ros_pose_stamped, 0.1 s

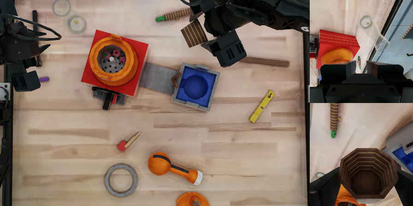R 190 -94 174, 1 36 -93, -87 -45 -18, 57. L 164 261 202, 39 -50 -78, 92 20 33, 20. Camera -4 4 865, 4 1 -100, -1 -100 -1
right_pose: {position: {x: 0.1897, y: -0.0941, z: 0.1741}, orientation: {x: -0.847, y: 0.499, z: 0.091, w: 0.161}}
right_gripper: {position: 0.0574}
left_pose: {position: {x: 0.1644, y: 0.2614, z: 0.2022}, orientation: {x: 0.631, y: 0.701, z: -0.058, w: 0.328}}
left_gripper: {position: 0.0204}

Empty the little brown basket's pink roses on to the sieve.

right_pose: {position: {x: 0.2045, y: -0.1530, z: 0.1541}, orientation: {x: -0.855, y: 0.510, z: -0.046, w: 0.079}}
right_gripper: {position: 0.0158}
left_pose: {position: {x: 0.1644, y: 0.2613, z: 0.2020}, orientation: {x: 0.631, y: 0.701, z: -0.058, w: 0.328}}
left_gripper: {position: 0.0200}
